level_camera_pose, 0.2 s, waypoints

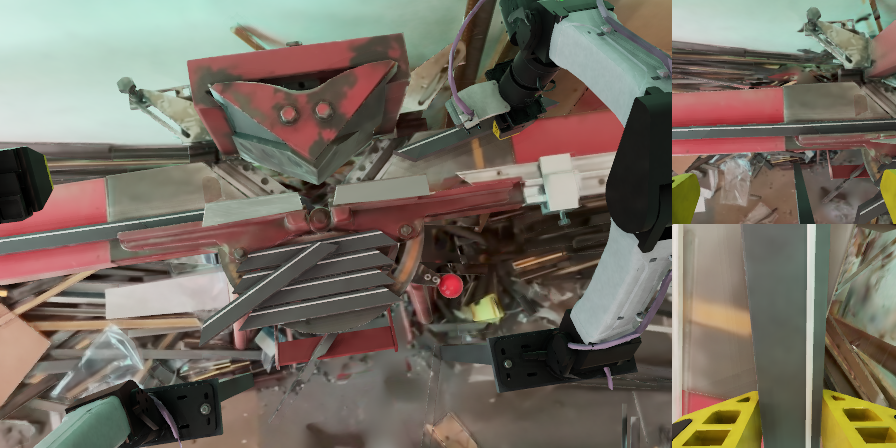R 259 785 362, -7 100 -6, -37 3 93, 27. L -356 499 165, -7 87 48, 99 1 13, 94. Camera 824, 0 97 23, 100 0 0
R565696340493600494463503593027 L411625291493587548599501513094

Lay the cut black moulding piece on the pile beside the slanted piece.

R579685338492600496466501594000
